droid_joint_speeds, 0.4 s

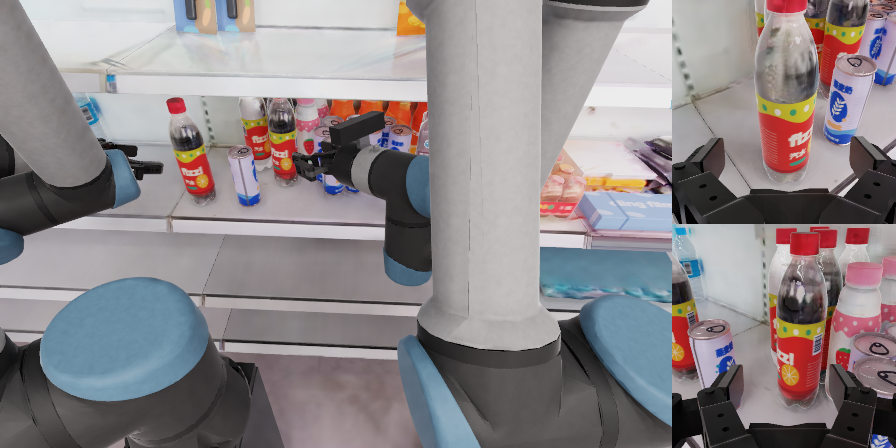R joints -171 -53 146 -254 -58 -10, 420 108 149, 71 65 -27, 67 -74 -1, 60. L joints -144 -73 142 -188 -147 56, 382 417 147, 71 -53 -47, -59 -80 1, 85. Camera -151 39 501, 73 3 -69, 5 -100 1

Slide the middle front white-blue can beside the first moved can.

[-0.73, -0.02, 0.14, 0.22, 0.65, -0.46, 0.30, 0.00, 0.00, 0.00, 0.00, 0.00, 0.00, 0.00]
